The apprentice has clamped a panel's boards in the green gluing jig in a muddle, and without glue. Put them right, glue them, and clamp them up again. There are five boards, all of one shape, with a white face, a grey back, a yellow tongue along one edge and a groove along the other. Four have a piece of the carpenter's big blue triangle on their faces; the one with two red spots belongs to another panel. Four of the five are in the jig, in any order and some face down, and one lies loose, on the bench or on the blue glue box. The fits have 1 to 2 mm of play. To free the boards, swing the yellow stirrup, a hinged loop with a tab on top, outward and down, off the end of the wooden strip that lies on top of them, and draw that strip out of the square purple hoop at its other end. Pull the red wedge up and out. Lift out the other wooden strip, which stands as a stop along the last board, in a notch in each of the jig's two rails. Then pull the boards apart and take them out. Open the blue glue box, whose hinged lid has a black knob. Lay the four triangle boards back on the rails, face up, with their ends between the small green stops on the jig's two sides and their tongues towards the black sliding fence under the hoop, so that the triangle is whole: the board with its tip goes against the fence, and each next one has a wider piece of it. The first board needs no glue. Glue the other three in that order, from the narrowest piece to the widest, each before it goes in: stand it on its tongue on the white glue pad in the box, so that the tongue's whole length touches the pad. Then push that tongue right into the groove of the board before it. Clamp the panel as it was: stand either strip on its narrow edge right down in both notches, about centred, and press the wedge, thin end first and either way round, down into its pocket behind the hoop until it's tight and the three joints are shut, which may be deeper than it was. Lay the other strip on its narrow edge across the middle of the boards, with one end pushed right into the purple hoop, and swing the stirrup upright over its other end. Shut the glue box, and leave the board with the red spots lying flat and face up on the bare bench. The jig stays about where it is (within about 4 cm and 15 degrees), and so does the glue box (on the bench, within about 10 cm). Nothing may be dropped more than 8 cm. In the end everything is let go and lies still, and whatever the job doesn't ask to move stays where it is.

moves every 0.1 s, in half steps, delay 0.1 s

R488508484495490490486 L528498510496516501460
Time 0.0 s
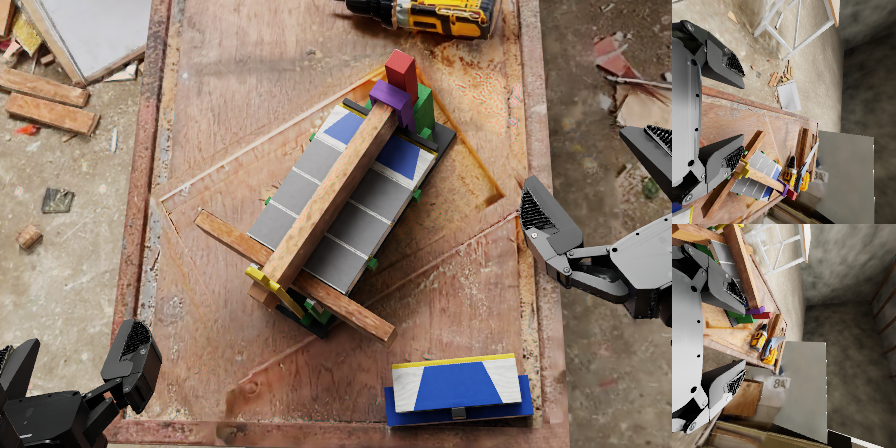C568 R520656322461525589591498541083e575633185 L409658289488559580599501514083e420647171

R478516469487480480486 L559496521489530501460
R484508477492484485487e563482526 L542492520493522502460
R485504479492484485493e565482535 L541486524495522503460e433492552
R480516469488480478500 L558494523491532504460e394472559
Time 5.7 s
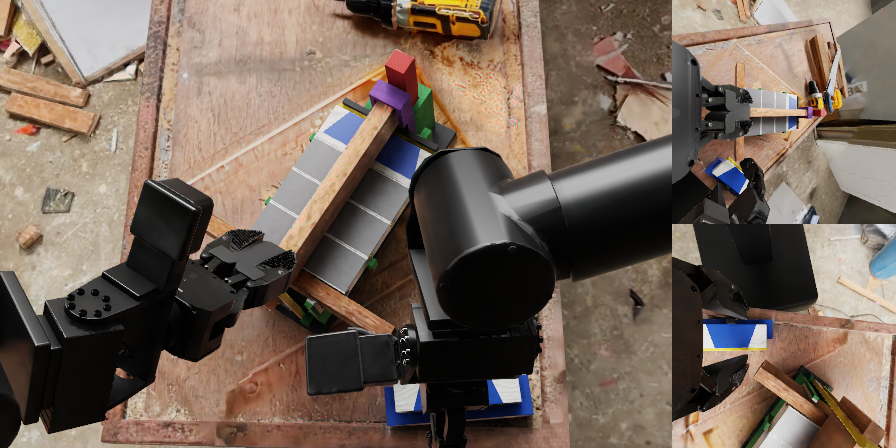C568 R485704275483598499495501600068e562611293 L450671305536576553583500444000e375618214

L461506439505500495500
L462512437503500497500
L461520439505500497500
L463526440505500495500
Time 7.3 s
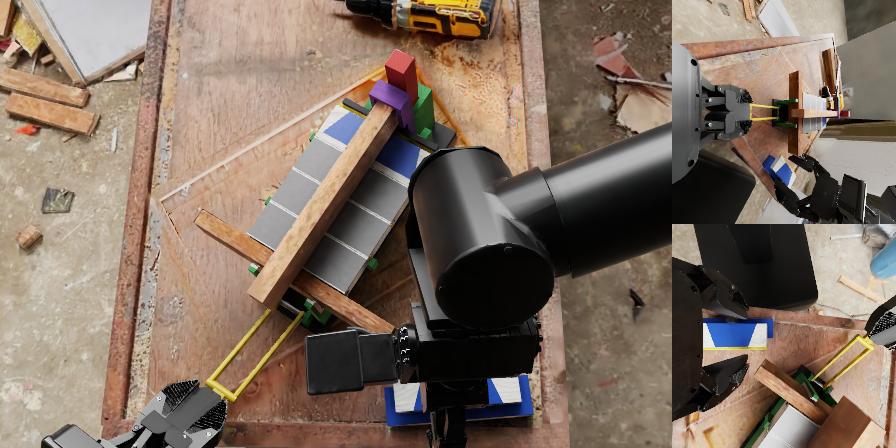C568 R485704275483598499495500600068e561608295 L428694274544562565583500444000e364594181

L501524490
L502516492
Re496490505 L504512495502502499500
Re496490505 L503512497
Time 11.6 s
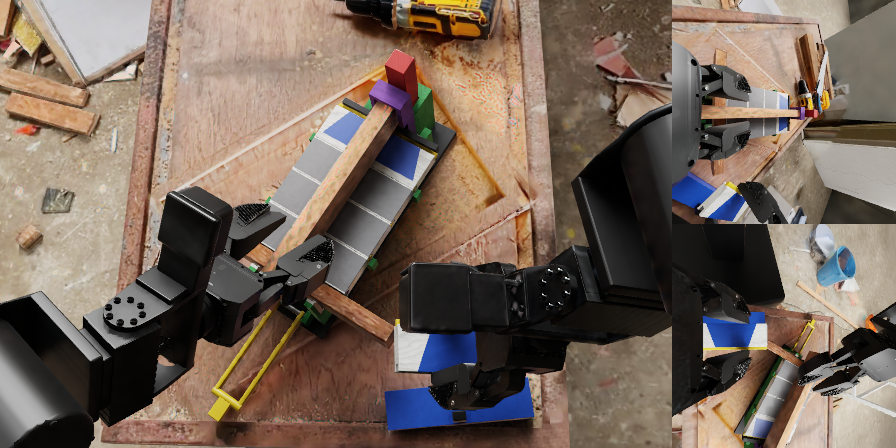C568 R487684283444583504504499600051e597595279 L458680316542567562583500444040e383629211

R516484523499508533490 L509506511
R519490528499510533490 L501498504
R522496533501512534490
R521500535502510536490
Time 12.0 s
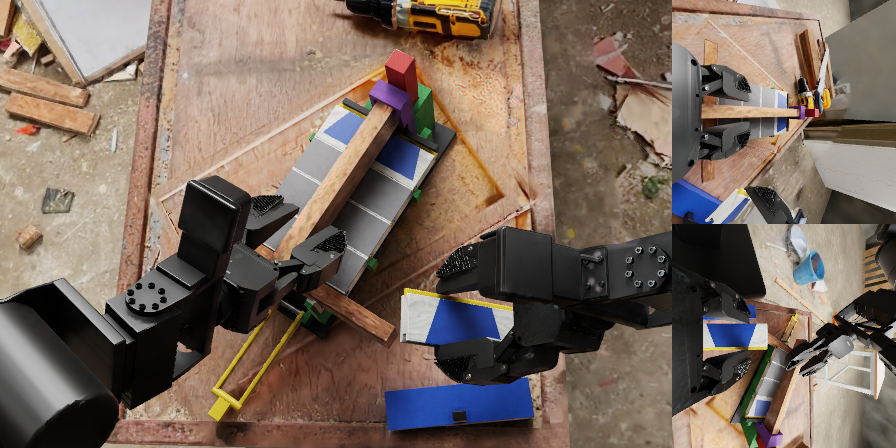C568 R489679289425565509510499599051e608593267 L459681317542567562583500444040e385630213

R523502536503510534490
R525504536501512534490
R524502538503510534490
R524504538505510533490
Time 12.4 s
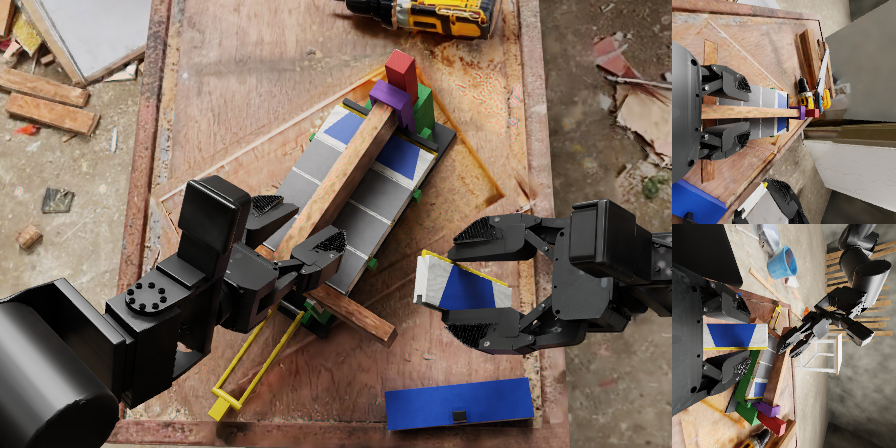C568 R492677297411542516517500599051e610595263 L459681317542567562583500444040e385630213

R523504538505510533490
R523506538505510533490
R521506537507510533490e471570500
R523508538509510534490e464580494
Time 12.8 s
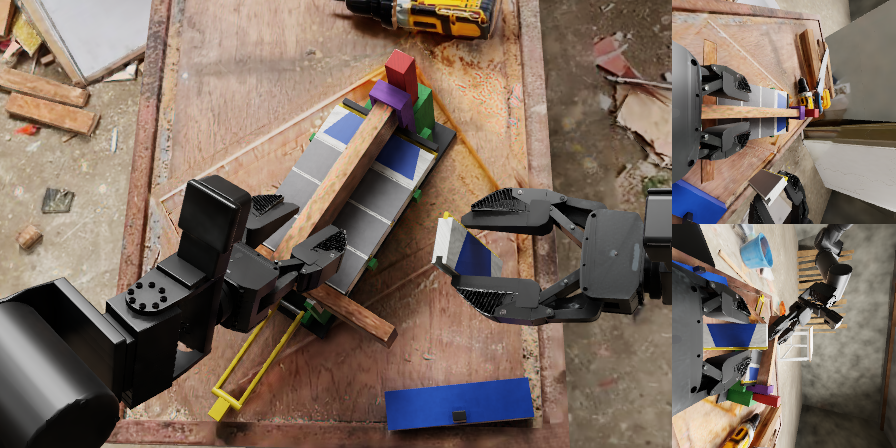C568 R495675305404517523523500597051e605606264 L459681318542566562583500444040e385630213

R523506542509510534490
R525514545510510532490
R525522543510510532490
R520536526507508521490
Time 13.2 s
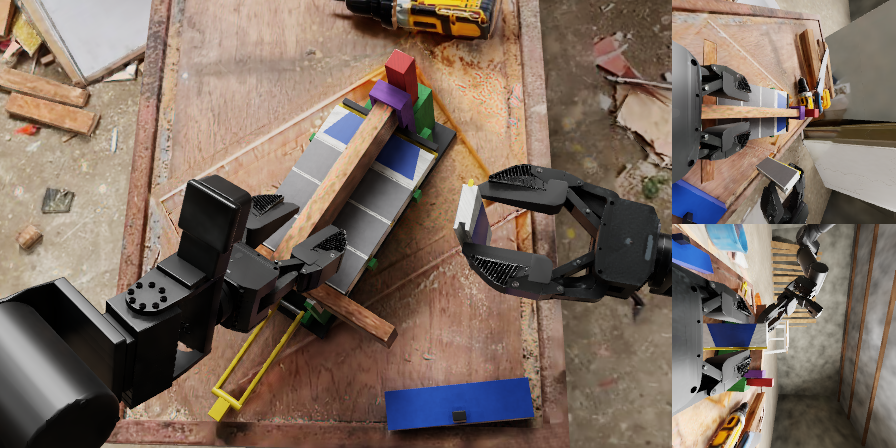C568 R499675314405489529529501596051e595622263 L459681318542566562583500444040e385630213

R513544512505504505490
R512536510504502501490
R507526510501502502490
R505522505e478530475
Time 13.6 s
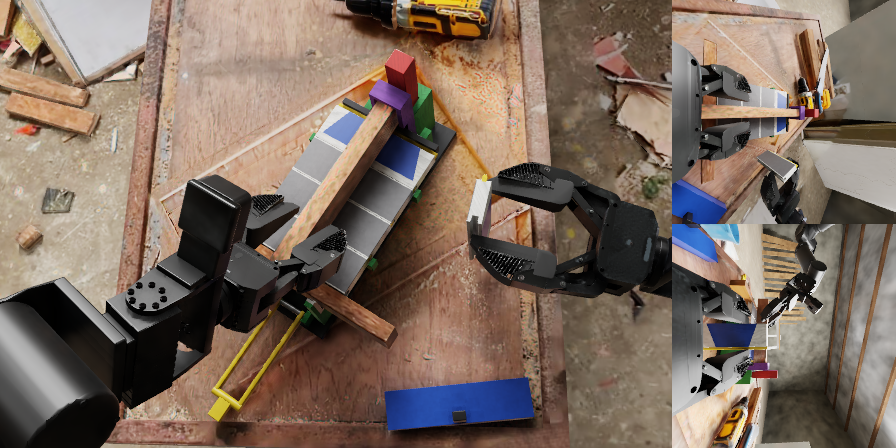C568 R500682316406485530531500595051e585633260 L459681318542566562583500444040e385630213

R505518504501502502490e484524475
R510514509
R505514505
R505514505
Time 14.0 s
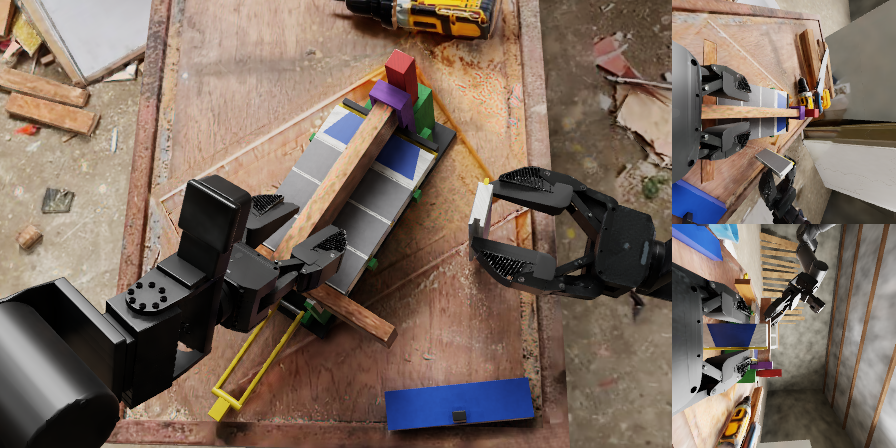C568 R501685316406484531531500595051e580638257 L459681318542566562583500444040e385630213

R503512505501502502490
R503508503
R504506501
R506502502
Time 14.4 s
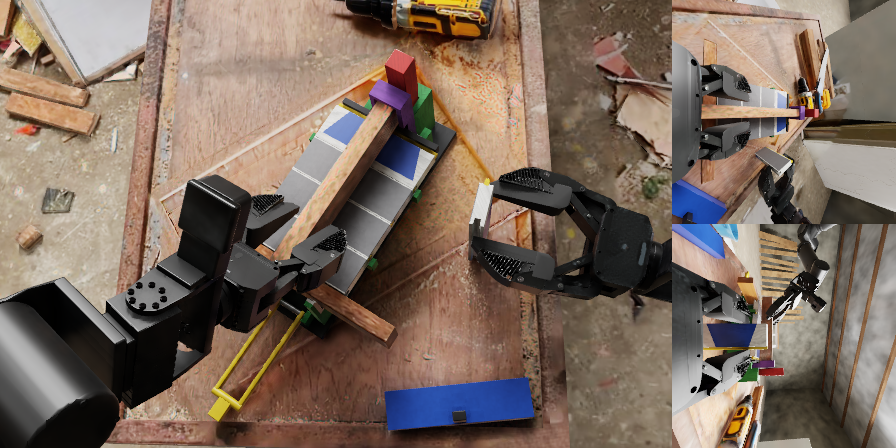C568 R501686317407483531532500595051e578640256 L459681318542566562583500444040e385630213

hold
hold
hold
R500500500500500500516
R500500500500500500516
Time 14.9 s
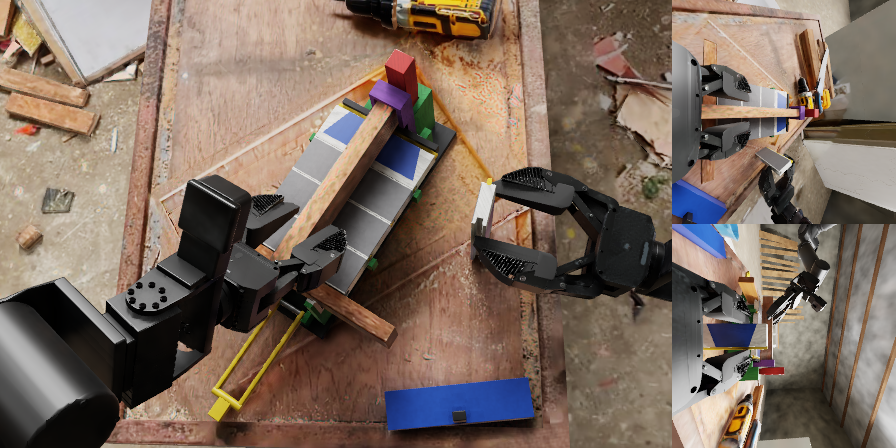C568 R501687317407483531532500595051e578640256 L459681318542566562583500444040e385630213

R500500500500500500514
R500500500500500500507
hold
hold
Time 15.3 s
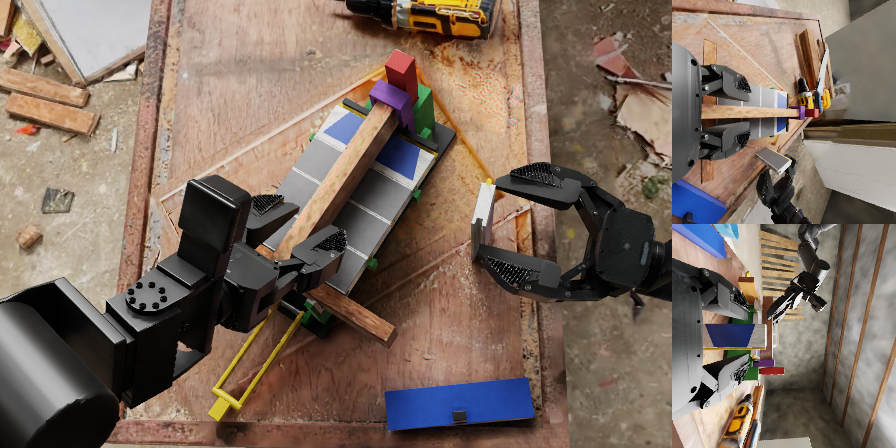C568 R501686317407483531532500595066e578640256 L459681318542566562583500444040e385630213

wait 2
R521498493
R542496485
R561496482
R564492479
